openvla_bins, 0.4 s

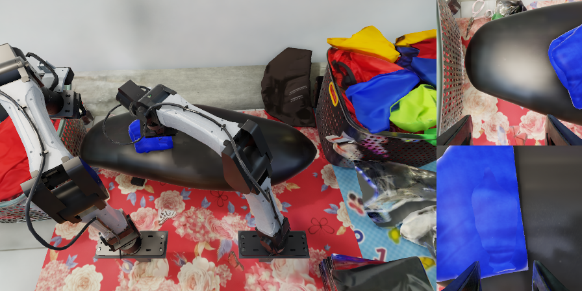R -175 -51 837, -9 12 99, 99 -9 10, 40. L -402 -93 737, 0 10 100, 100 -1 0, 55. Camera 1046, 0 -54 -84

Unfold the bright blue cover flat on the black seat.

97 134 143 127 123 121 104 119 128 130 127 128 128 142
